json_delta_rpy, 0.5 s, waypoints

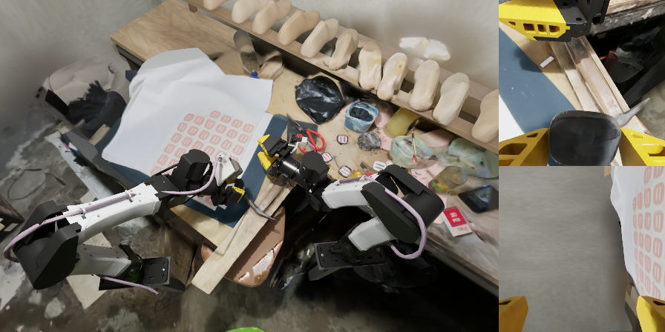R 307 -85 176, 71 71 -3, -2 -2 -100, 74. L 203 -1 136, 17 -80 -58, -93 -33 17, 45. Camera -134 -17 864, 48 -3 -87, -9 -100 -1

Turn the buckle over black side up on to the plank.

{"right": {"position": {"x": 3.9, "y": -7.2, "z": 3.5}, "rotation": {"roll": 0.1, "pitch": -0.1, "yaw": -1.7}}, "left": {"position": {"x": -45.9, "y": -14.9, "z": -1.3}, "rotation": {"roll": 19.1, "pitch": 5.0, "yaw": 10.8}, "grip": 0.42}}
